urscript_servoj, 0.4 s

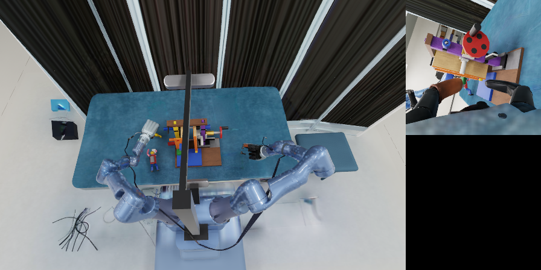R joints 29 -41 32 -103 -57 -24 107, 353 -281 168, 53 84 -12, 22 -28 -93, 30, tips 3 101 112, -8 127 135, -13 79 74, -29 85 66, -47 88 59. L joints -43 -94 -13 -53 75 44 23, 532 260 51, 16 -7 -99, 89 -42 17, 36, tips -1 99 116, 14 133 135, 23 76 91, 36 82 75, 55 87 71. Camera -157 -29 1265, 47 -2 -88, -5 -100 -1
servoj([0.5079, -0.7116, 0.5515, -1.7906, -0.9938, -0.4240, 1.8731]) # right
rq_move(180) # right
set_thumb([0.003, 0.101, 0.112]) # right
set_index([-0.008, 0.127, 0.135]) # right
set_middle([-0.013, 0.079, 0.074]) # right
set_ring([-0.029, 0.085, 0.066]) # right
set_little([-0.047, 0.088, 0.059]) # right
servoj([-0.7585, -1.6427, -0.2270, -0.9270, 1.3165, 0.7671, 0.4028]) # left
rq_move(167) # left
set_thumb([-0.001, 0.099, 0.116]) # left
set_index([0.014, 0.133, 0.135]) # left
set_middle([0.023, 0.076, 0.091]) # left
set_ring([0.036, 0.082, 0.075]) # left
set_little([0.055, 0.087, 0.071]) # left

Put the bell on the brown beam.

servoj([0.5079, -0.7114, 0.5519, -1.7927, -0.9938, -0.4240, 1.8740]) # right
rq_move(164) # right
set_thumb([0.003, 0.101, 0.111]) # right
servoj([-0.7617, -1.7302, -0.1998, -0.7791, 1.3776, 0.7998, 0.3036]) # left
rq_move(149) # left
set_thumb([-0.002, 0.100, 0.116]) # left
set_ring([0.036, 0.082, 0.076]) # left
